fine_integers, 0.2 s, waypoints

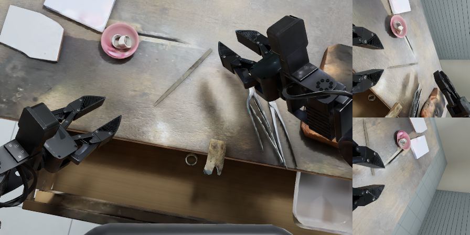R 461 -71 118, 61 52 -60, 65 -76 0, 36. L 306 157 92, 60 -54 -59, -67 -74 -2, 44. Camera 157 8 821, 20 2 -98, 10 -100 0
46114,-7144,11801,-24012,-8867,-12042,3641,30617,15729,9209,23767,-9337,12187,4422

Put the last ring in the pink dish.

45578,-9673,11673,-24286,-8628,-11986,3751,28571,13771,8718,23426,-10017,11426,4586
